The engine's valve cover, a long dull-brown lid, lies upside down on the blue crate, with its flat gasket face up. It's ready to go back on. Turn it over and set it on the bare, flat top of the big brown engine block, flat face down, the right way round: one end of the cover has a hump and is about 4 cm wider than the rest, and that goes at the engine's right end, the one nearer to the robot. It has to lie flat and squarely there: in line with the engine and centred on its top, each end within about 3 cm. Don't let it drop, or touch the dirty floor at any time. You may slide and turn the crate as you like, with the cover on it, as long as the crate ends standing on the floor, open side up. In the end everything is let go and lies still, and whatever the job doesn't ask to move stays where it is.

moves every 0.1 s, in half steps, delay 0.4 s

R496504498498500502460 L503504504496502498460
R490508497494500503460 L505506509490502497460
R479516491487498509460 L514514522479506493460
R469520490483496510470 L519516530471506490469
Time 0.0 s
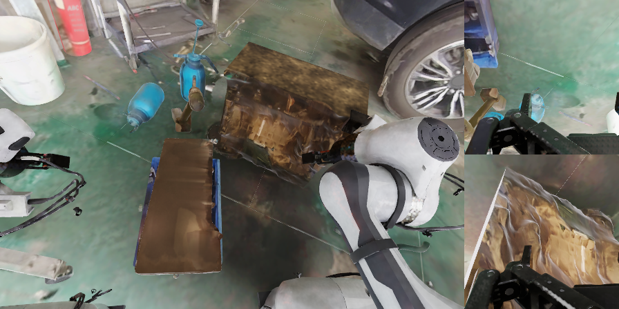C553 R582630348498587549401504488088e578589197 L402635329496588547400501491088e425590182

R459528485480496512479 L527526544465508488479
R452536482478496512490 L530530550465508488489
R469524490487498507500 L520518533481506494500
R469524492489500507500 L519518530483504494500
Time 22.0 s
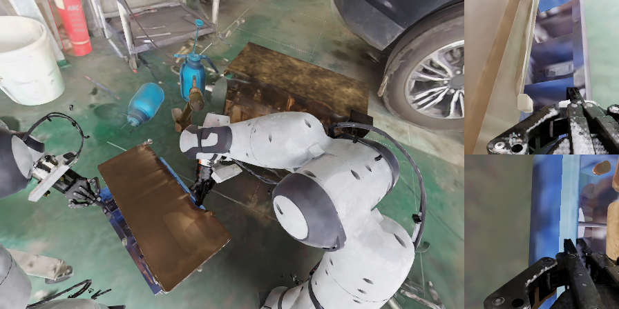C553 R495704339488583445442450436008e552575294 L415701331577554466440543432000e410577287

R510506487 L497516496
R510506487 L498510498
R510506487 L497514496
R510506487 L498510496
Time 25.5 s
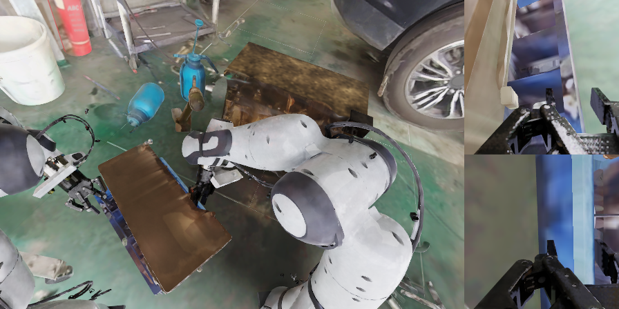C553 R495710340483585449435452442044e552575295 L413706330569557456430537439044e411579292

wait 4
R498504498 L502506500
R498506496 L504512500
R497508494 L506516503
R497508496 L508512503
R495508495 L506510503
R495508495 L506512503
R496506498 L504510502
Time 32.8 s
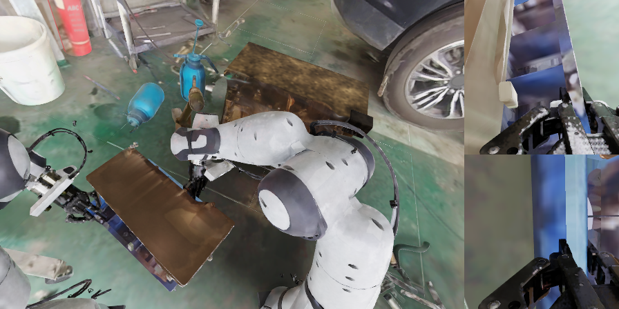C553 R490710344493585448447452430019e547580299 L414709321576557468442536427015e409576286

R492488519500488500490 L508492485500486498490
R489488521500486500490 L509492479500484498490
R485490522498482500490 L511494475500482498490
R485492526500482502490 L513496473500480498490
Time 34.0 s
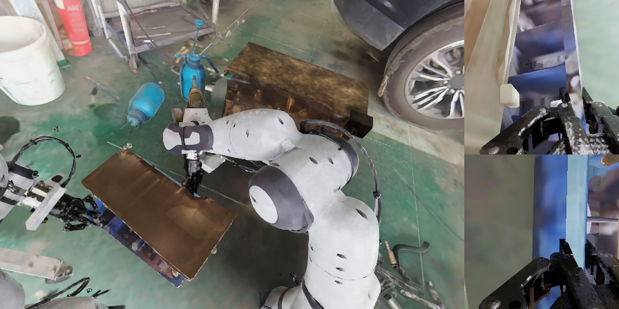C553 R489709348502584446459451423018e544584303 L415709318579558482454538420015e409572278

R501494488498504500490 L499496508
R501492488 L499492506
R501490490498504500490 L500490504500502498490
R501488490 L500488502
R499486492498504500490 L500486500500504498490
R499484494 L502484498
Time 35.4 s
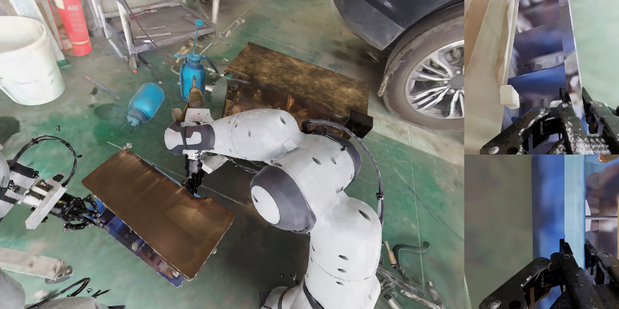C553 R489708348499584446455452425017e545583302 L415708318579558480452538421015e409572278

hold
R495496507500498500490 L503496490498498500490
R492490515502496502490 L506490483498496498490
R487490525502488502490 L512490471498488498490
R500500500500500500490 L500500500500500500490
R500500500500500500490 L500500500500500500490
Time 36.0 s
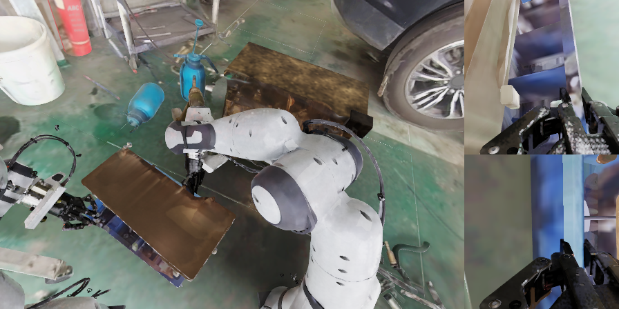C553 R489708348499584446455451425017e545583302 L415707318579558480452537420014e409571277

R510504485 L494502515
R506502483 L498498504
R506502483 L498498504
R504502484 L496498503
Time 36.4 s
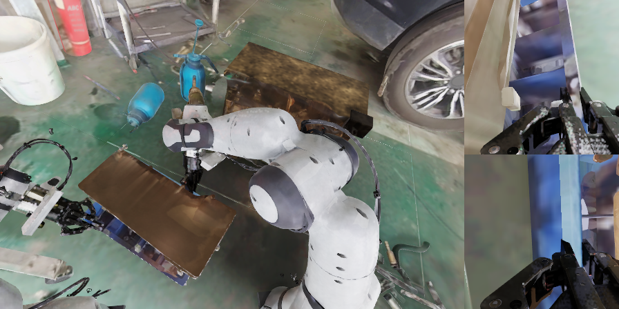C553 R488707349500584446457451424015e545584303 L416706315580558482455537419013e409570274

R504502486 L496498503
R504502486 L496498503
R504502486496498498526 L496498503500500500527
R504502486496498498526 L496498503500500500527
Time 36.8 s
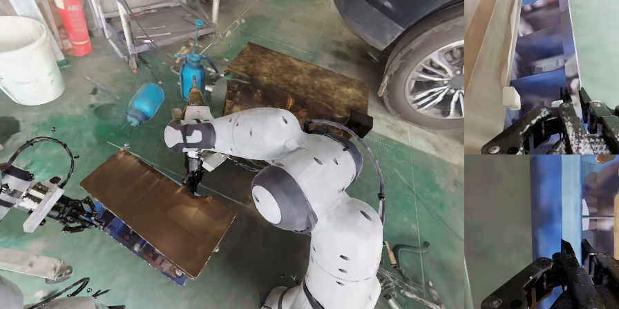C553 R489707349500585447458452423014e545583302 L416706316580558482455536418013e409570275

R504502486498498498525 L496498503500500500526
R496512500502500500516 L503514494500500504517
R498514498500500500506 L507518495500500502508
R498506502 L502508502
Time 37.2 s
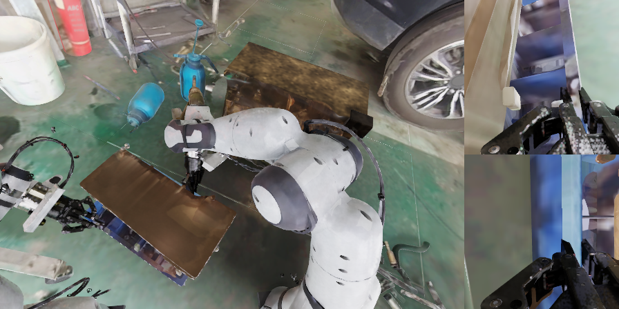C553 R489707348500584446458451424019e545583302 L415705316580557483456537418018e409570275

hold
hold
hold
hold
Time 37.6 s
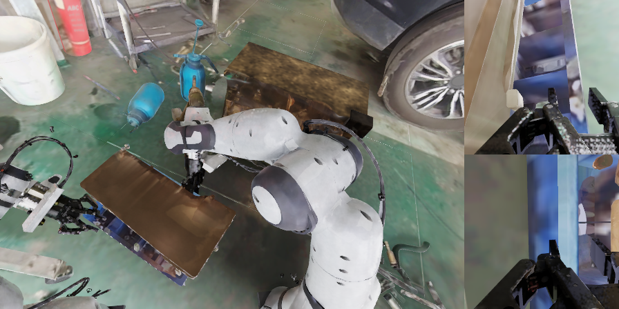C553 R489707347501584446458451424040e545583302 L415706316580558483456537418039e409570275

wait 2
R498508496 L500506500500502500500
R499514494500502500500 L500510500
R499518494 L500512502500504500500
R498514496502502500500 L500510504
R498510496502502498500 L498508504
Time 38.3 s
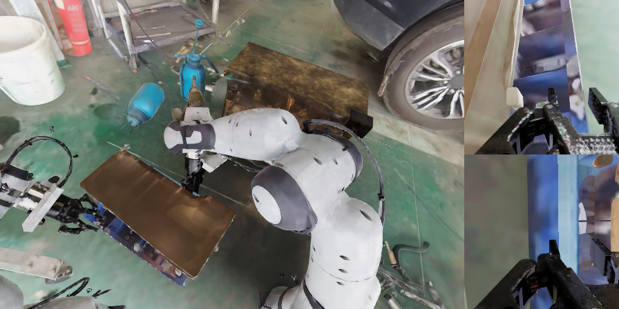C553 R489707347501584445458451424040e545583302 L415706316580557483456537418039e409570276

R498512496500504498500 L498508502500502498500
R500512496 L498508502
R500508500 L500506502
hold
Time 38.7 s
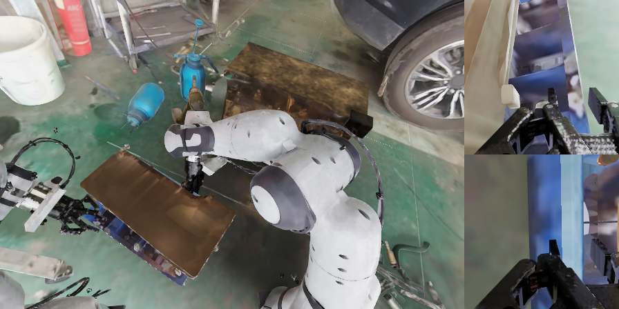C553 R489710346500584446457451424040e545583303 L415708316580557481454537419039e409572278

hold
hold
R500498504502500500461 L500498502502502502461
R501498508502502502461 L500498500502504502461
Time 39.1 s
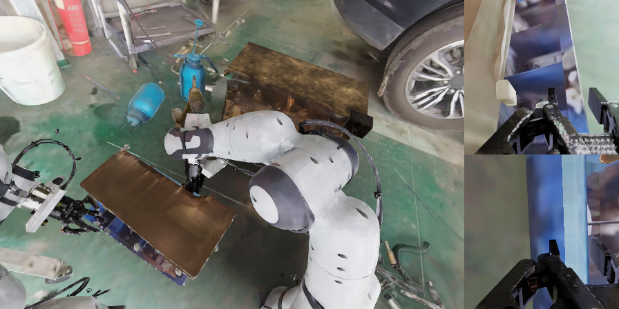C553 R489712345500584446456451425040e545584303 L415710316580557480454537420039e408573280

R502498504502502500464 L500498498500502502463
R498498496500500500474 L500500498500500500474
R497494494498500500477 L500496500500500500483
R497490494498500502477 L500492500500502500484
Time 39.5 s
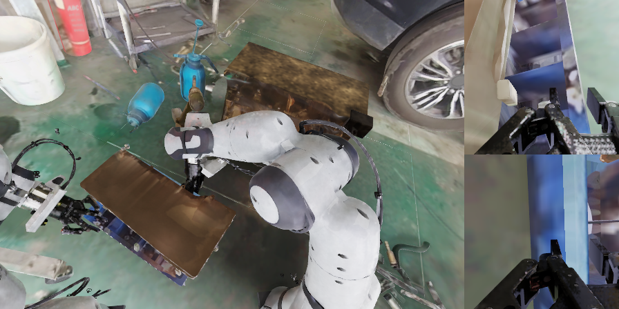C553 R489712346499584446456452425032e545583303 L415710317580557480453538420031e408573280

R497486494498500502477 L500488500500500500484
R497482494 L500486500
R497480496 L500484498
R497476496 L500482498
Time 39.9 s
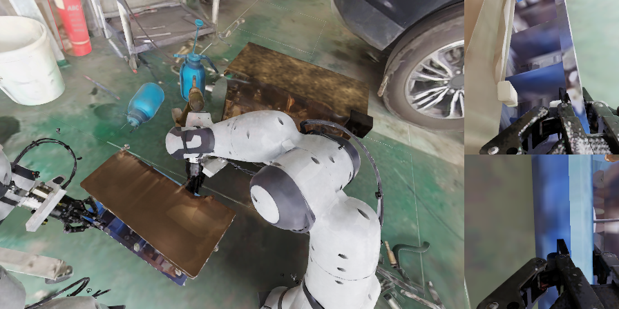C553 R489712347499585447455452424023e545583303 L415710316579557480453537420016e408572280

R496476498498498500490 L502482496502498498490
R496478500 L502482496
R496478502498496500490 L505484495502496496490
R497480506496496500490 L506486497500496496490
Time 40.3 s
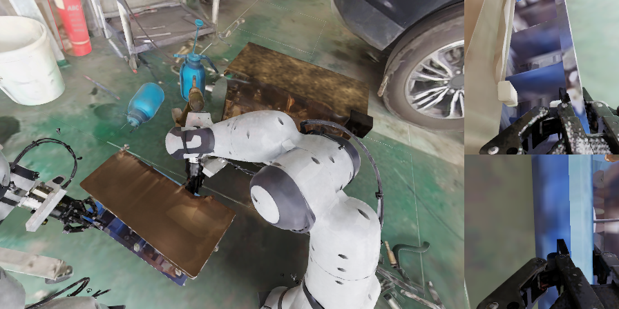C553 R489712347499585447456452424023e545583303 L415710316579558480453537420016e409572279

R497480508496494500490 L509486493500494496490
R495478509498492502490 L509484493502492496490
R495478511498492502490 L509484493502492496490
R495480511498492500490 L509484493502492496490
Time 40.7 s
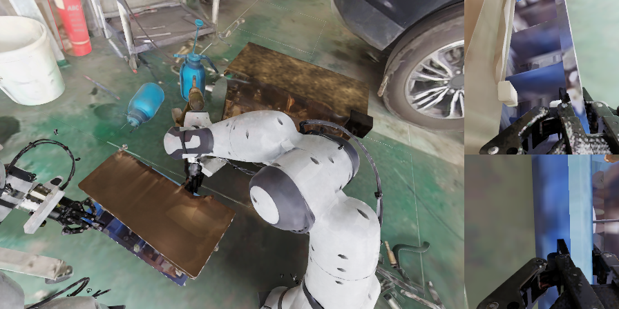C553 R488712347500585447457453423023e544584303 L415709315579558481454537419016e409571277

R495480511498492500490 L511486493500492496490
R495480511498492500490 L511484493502492498490
R494480513498492500490 L511484493502492498490
R494480513498490500490 L511484493502492496490
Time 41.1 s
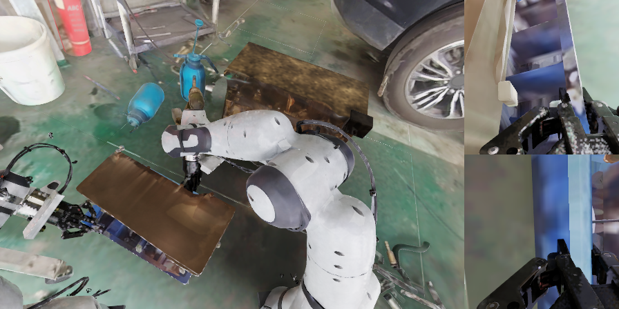C553 R488712349503585447461452421023e543585304 L416709313580558486458537417016e409570275

R492482513498490502490 L511486493502492496490
R493482511498492502490 L511484493502492496490
R492482513500492500490 L513484495502492496490
R492482513500492500490 L513484495502490496490
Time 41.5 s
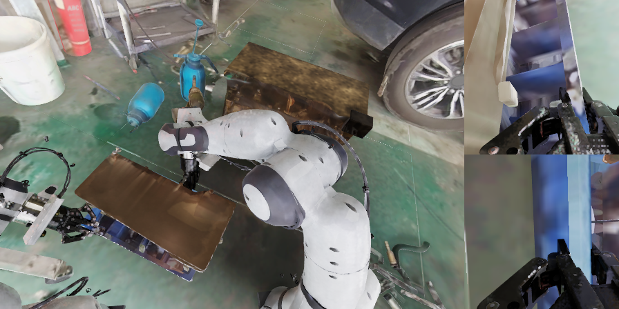C553 R487711351507585447466452419022e542587306 L417709311580559490463536414015e409568271

R492482513500492500490 L513484495502492496490
R493482511498492502490 L513482495502492496490
R492482513498492500490 L513484495502492496490
R492484513498492500490 L513484495502492496490
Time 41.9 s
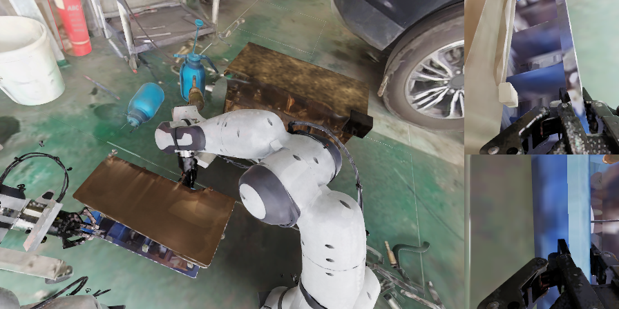C553 R485711353510585448471452417021e541589307 L418709309581559495468536412015e409567268

R493484511498490500490 L513484495502492496490
R492484513500490502490 L513484495502492496490
R490484513500492500490 L513484495502490496490
R490484513500492500490 L513484495502490496490
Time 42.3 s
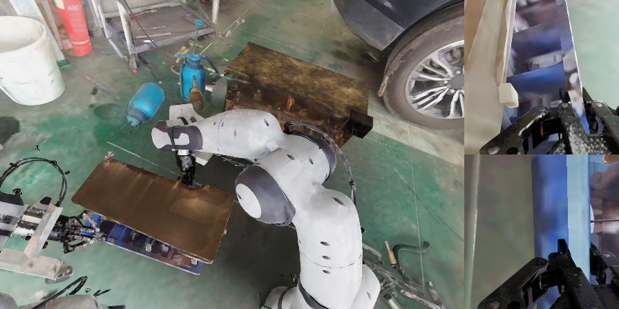C553 R484711354513585448476452416021e539591308 L420709306581559500474536411015e410566264

R490484513500492500490 L513484495502492496490
R491484511500492500490 L512484497502492496490
R491484511500492500490 L512484497502492496490
R491484511500492500490 L515484496502492496490
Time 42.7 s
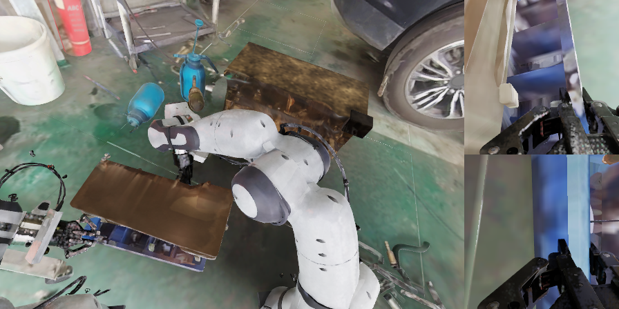C553 R483711356516585449481452414021e538593309 L421709304581559505479536409015e410565261

R491484511498492502490 L515484496502492496490
R491484511498492502490 L512484497504492497490
R491484511500492500490 L512486497504492497490
R491484511500492500490 L512486497502492496490
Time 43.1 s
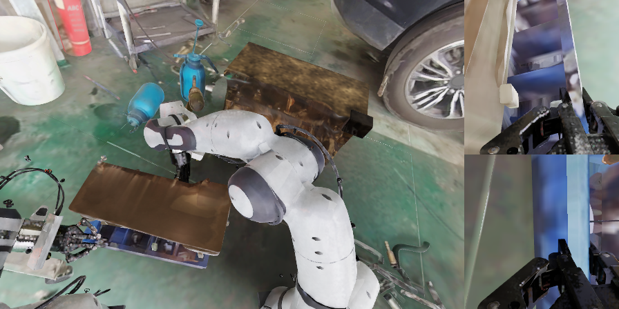C553 R481711357519585450486452413021e536596310 L423709302580559509484536408015e411564256

R493484509 L510486501502494496490
R495484507 L507486505504496497490
R497484506 L505486507
R498486504 L505486507
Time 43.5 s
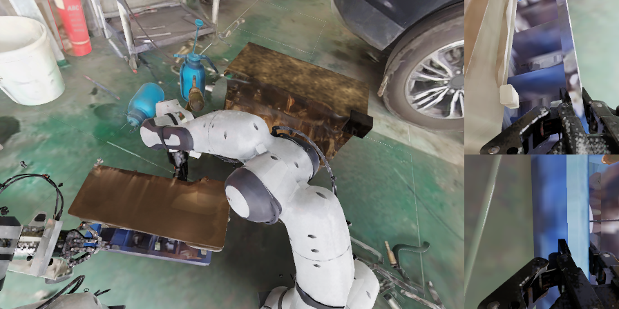C553 R480711358522584451491452413021e535598311 L425709300580559514490536407014e412563252

R498486504 L503486506
R500486502 L503486506
R500488498 L503490504
R501492494 L502494502
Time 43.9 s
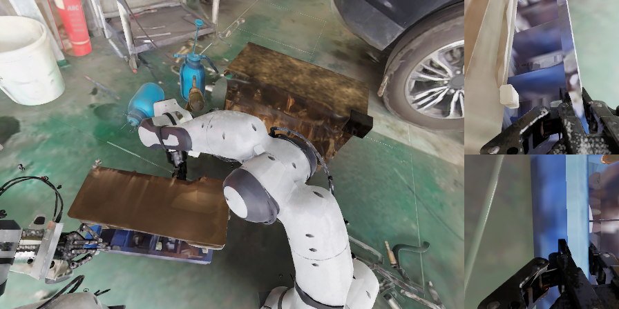C553 R479711359522584451492452413021e534599311 L425709300579559516492537407014e412563250

R501496494 L502496502
R501496494
R501498494
R499498494
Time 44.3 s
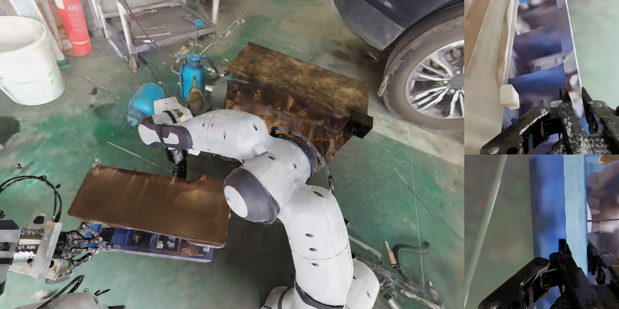C553 R479709360522585451492452413020e534599311 L426707300580558517492538408015e412563249

R498500496
R497500496
R497500496
R497500496
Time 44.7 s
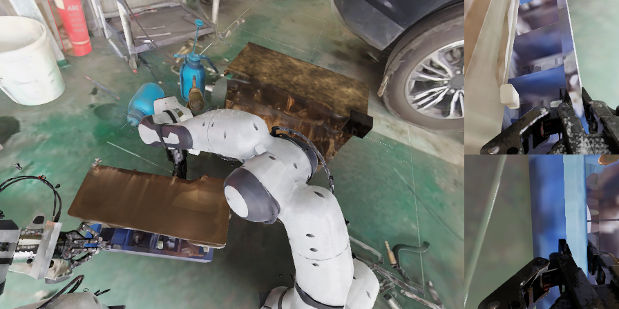C553 R479709360522584451492452413020e535598311 L426707300580557517492538408014e412563249

R497500496
R497500496
R497506496 L500504502
R497514496 L500510500
R497514496 L500510500
R497518496 L500512500
R497518494 L500514498
R497516494 L500512498
R497516494 L500508498
R497514494 L502506498
R497514494 L502506498
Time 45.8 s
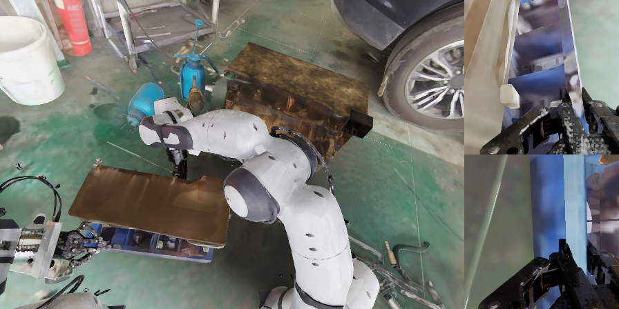C553 R479710360522584451492452413019e534599311 L426708300580557517493538408015e412563251

R497514494 L502506498
R497514494 L502506498
R497514494 L502506498
R497514494 L502506498
R497514494 L502506498
R497514494 L502506498
R497514494 L502506498
R497514494 L502506498
R497514494 L502506498
R498510498500498500540 L500504498500502500540
R498504502500498500540 L498502496500502500540
R499492506500498500540 L497496494498502502540
R502492518502500502540 L488502482495500505540
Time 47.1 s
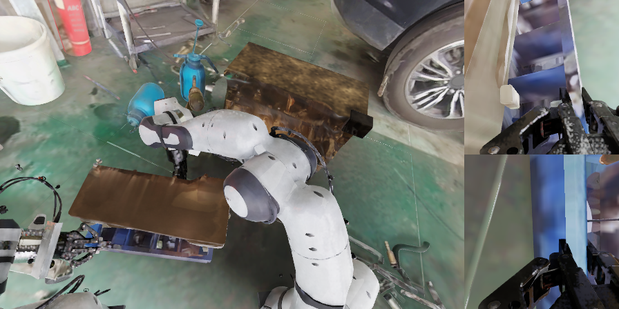C553 R479710360522585451492452413019e534599311 L425708300580557518493538408015e411563252

R506482535506502501540 L482494464493500505540
R505470543508504499540 L476488451494500503540
R502482534506502497531 L480494461495502505535
R502484530511506495521 L478498463490500503525
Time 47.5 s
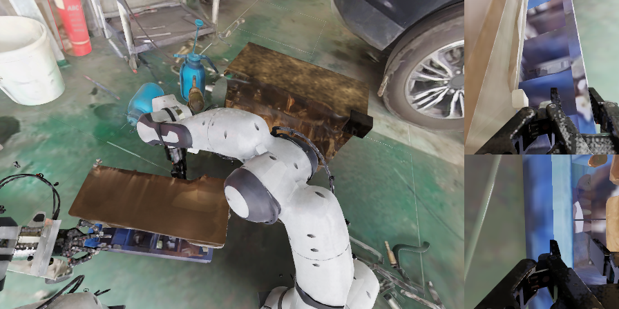C553 R479705359523584450492450413043e535598311 L426706302582555518493539408039e412563250

R502480536515510494512 L475498459484500502516
R501462540517510494500 L465490458486500502506
R504460533521516492500 L462488461480500502500
R504468531527522489500 L460492461472500501500
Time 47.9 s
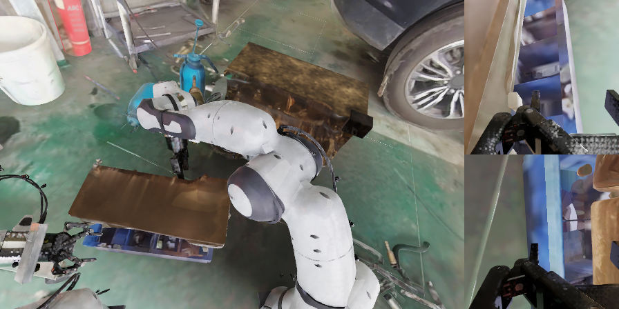C553 R480696364522584451489453413081e536596311 L423700297582555517494537407076e415563239

R508470521529526491500 L453496468470500500500
R510472515529526493500 L455502472472498499500
R517486510529526497500 L460508481472498499500
R518488504529526497500 L461510485470500500500
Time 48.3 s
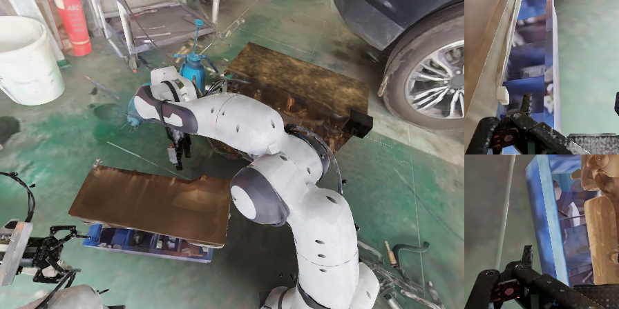C553 R480684369522588459476464410088e538592307 L417695290583555511496525403087e416563235

R523490497528528501500 L463508492470502500500
R527492493528528505500 L464510496472500501500
R535500490527528511500 L466512500472500501500
R538500484527526513500 L468512502472502501500
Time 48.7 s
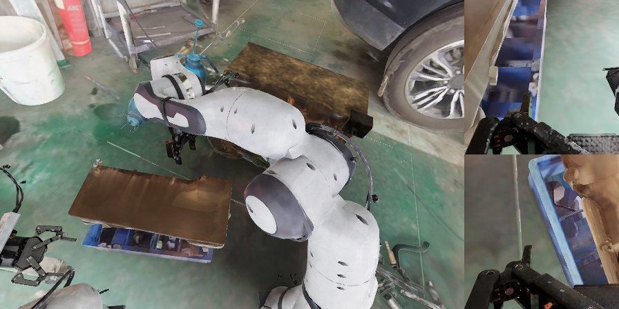C553 R482674369519594471456482412088e543581298 L409692287584554502499505400087e413563241

R541504481526526517500 L469512506470502500500
R543504479524524519500 L469514510470502502500
R547508475519522524500 L470514515471502503500
R547508475519522526500 L472514519471502503500
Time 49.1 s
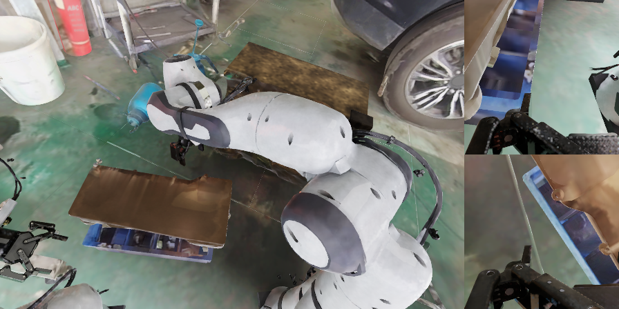C553 R489668365510598484437494422088e554570284 L403690288586551492500484401087e409564250

R551510476517522528500 L473514523471502503500
R550510472517520530500 L475514527471504503500
R549512476512518532500 L478514532471504505500
R549514476510516533500 L478516532471502505500
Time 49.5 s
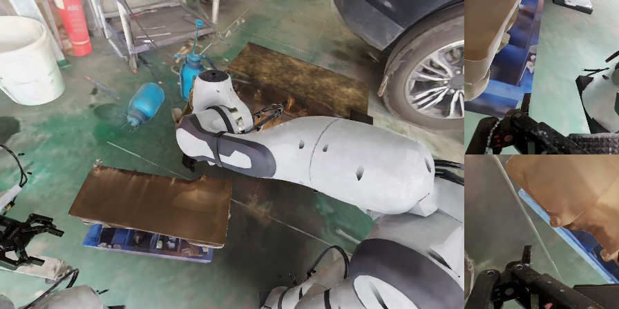C553 R498665357493600497425493435088e570563267 L398689292586547481500464407087e405566261

R547516479508514535500 L482516534473502503500
R545516479506514535500 L482516536473504503500
R543518481502512536500 L483518540471504503500
R540516485500510536500 L485518541471504503500
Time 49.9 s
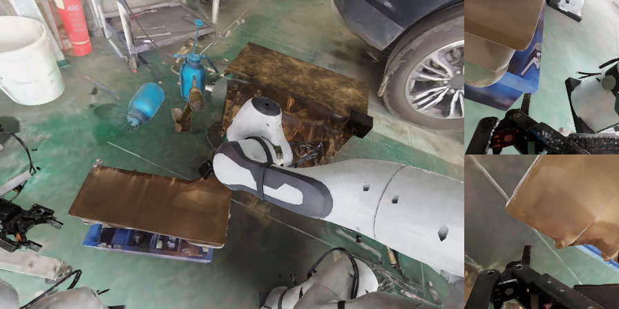C553 R509665349472596507418480446088e586563249 L395688299586543471499445417087e402571272

R539520491498508536500 L487518539473504505500
R537522492496506534500 L489520541473504505500
R533526494492504535500 L491520541473504503500
R531528494490504533500 L489524541473504503500
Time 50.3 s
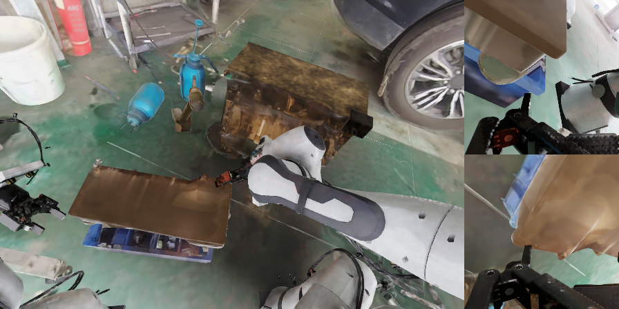C553 R517667342448585510422458454088e602568239 L393686308585536461498429430087e399577283

R529528495488504531500 L491524539473502503500
R529532493486504531500 L495522542473502503500
R527536493484502530500 L495526540471502503500
R527540495485502528500e502490553 L497528540471502503500
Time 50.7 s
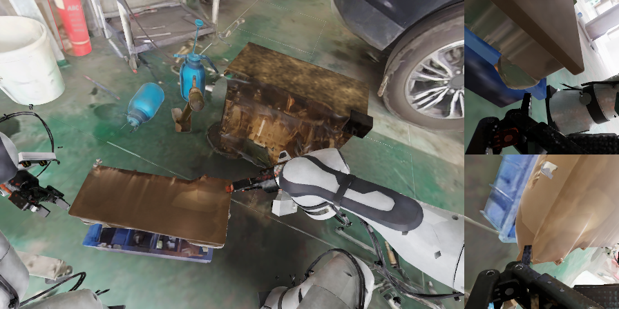C553 R523670338427568506436434461088e615575237 L392685318584528453497416445087e397586294

R525542495481502524500e490480563 L497528540473502503500
R525546491479502522500 L497528538473502505500
R522548486479502522500 L499530538473502503500
R522550484479502524500 L502532536473500503500
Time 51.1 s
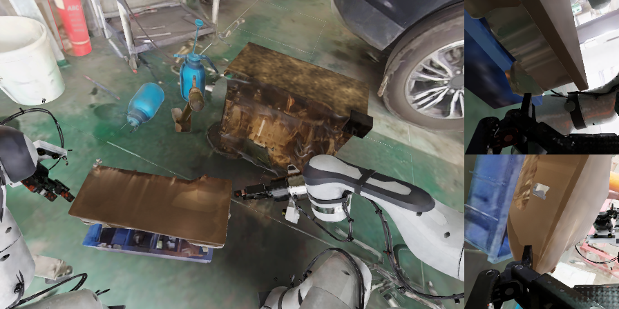C553 R526672333411546499457415471088e622578242 L392685327583518447497407464087e395596302

R520550482480502518500 L502532532475500503500
R520548488482502512500 L499530526480500502500
R518544488487502507500e512514550 L500530520484500502500
R517538494494502499500e504506533 L497532510492498503500
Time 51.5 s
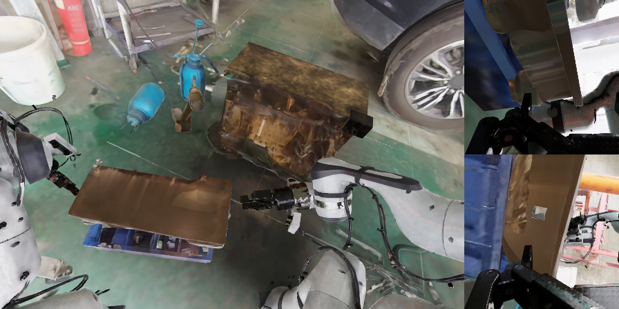C553 R529677329403523492478403486088e623577254 L394685336582507444497401483087e393608309

R515534496495500495500 L499532506494498503500
R513534493492500497500 L500530504492498503500
R515536492492502499500 L501532508492500503500
R515536494494502499500 L501534508492500503500
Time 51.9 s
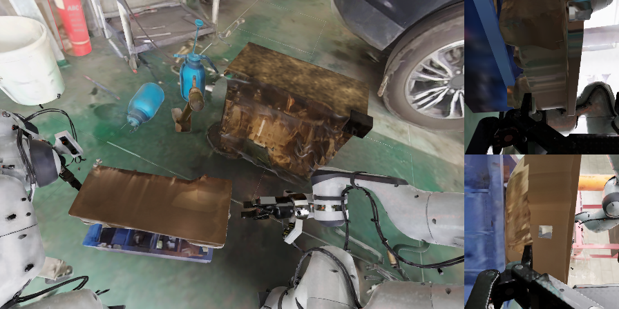C553 R530680325401507490493400498088e627580266 L395685342582499443497400497087e391617313

R515534496497502496500 L500530504494500503500
R512532497497500494500 L498532502496498503500
R510532497495500493500 L498534502494498503500
R510530499497502494500 L500532500
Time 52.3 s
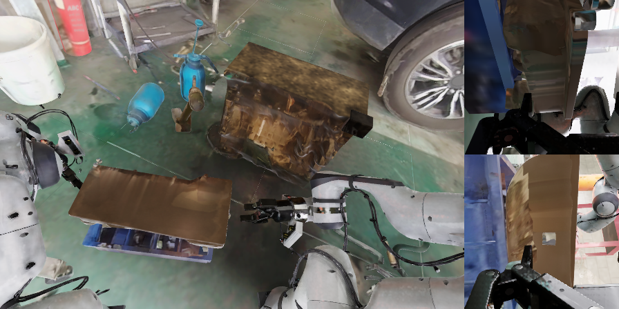C553 R530682323401501489499400504088e630583269 L395685344582496443497400503087e390620313

R512530501501502492500 L500532498
R512530501501502488500 L498532496
R510528501501502488500 L498530496
R510526501501502488500 L498532496
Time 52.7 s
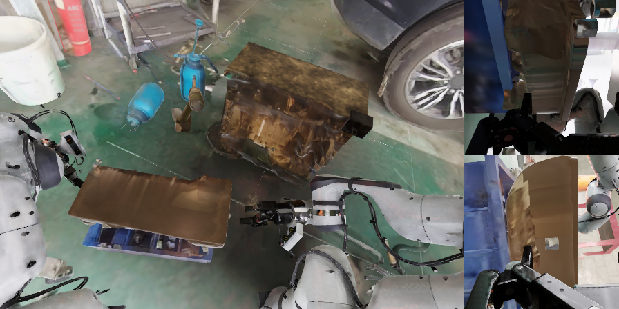C553 R530683322401497489502400507088e632586270 L395685345582494443497400507087e390623314

R510526501501502490500 L498532496
R506514499 L498522496
R504512500 L498510498
R502508500 L500504498
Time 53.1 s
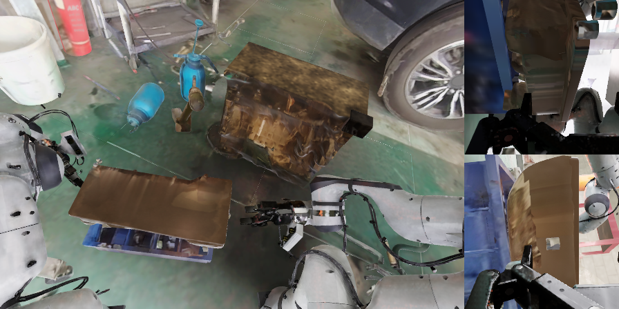C553 R531684322401498489501400507088e633587271 L395686345582494443497400507087e389624314

R500504500e493494505 L500504498
Re494494503 L500504498
hold
hold
